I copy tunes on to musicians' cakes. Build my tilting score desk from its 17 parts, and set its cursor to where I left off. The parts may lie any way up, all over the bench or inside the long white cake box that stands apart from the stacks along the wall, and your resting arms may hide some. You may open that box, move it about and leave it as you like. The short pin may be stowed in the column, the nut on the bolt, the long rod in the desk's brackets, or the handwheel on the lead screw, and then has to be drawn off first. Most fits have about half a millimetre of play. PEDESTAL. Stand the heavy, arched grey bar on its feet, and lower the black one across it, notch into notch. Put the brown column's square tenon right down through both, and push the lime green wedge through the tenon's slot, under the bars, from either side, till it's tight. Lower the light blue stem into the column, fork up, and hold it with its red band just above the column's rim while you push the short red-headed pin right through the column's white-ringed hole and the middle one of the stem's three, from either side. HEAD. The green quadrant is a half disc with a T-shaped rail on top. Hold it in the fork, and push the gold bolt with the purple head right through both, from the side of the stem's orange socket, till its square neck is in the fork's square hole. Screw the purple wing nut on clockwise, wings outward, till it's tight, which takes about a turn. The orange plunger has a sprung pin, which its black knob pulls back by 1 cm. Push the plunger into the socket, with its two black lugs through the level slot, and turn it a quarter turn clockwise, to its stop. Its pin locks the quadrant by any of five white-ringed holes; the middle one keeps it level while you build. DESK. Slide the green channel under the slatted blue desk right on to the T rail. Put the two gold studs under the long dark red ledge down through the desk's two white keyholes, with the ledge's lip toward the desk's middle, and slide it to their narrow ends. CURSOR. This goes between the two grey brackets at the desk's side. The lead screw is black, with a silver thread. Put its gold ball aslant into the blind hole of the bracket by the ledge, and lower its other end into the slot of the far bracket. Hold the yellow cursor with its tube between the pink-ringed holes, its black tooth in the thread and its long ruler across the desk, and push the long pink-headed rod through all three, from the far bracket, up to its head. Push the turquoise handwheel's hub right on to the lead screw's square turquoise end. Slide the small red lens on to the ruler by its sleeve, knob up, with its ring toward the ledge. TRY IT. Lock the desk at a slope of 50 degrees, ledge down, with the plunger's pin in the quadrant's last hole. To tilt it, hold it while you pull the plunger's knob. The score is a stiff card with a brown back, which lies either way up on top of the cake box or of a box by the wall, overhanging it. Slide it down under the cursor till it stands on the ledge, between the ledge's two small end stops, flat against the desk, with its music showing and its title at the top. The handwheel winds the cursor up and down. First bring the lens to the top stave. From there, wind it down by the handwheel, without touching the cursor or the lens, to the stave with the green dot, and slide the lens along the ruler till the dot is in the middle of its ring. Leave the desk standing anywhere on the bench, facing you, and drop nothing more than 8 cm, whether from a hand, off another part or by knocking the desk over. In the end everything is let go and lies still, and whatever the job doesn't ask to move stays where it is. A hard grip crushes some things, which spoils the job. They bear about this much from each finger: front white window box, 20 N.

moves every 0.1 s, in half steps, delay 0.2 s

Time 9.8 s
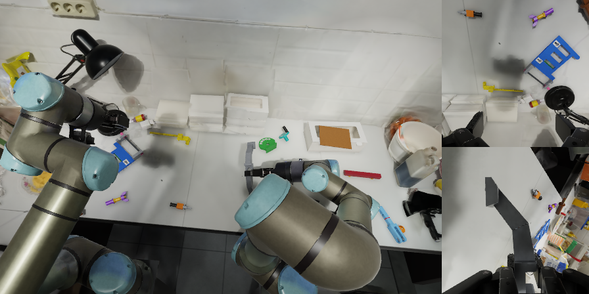C556 R529725372414546520450424460025 L427660380510590543401506509088

L792624572464522468500
L692584537477514479500
L697594512473516481500
L718612491469516482500
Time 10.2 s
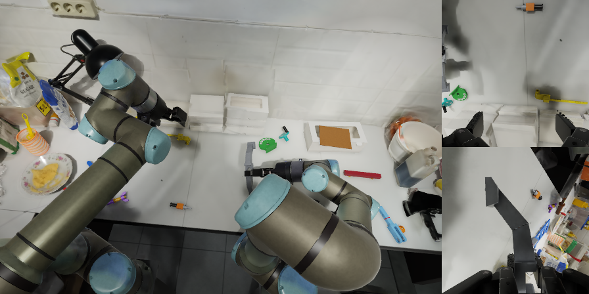C556 R529725372414546520450424460025 L473679394531592523406527519088

L692602490471514485500
L665594472473512489500
L658594458473512489500
L679616443469514490500
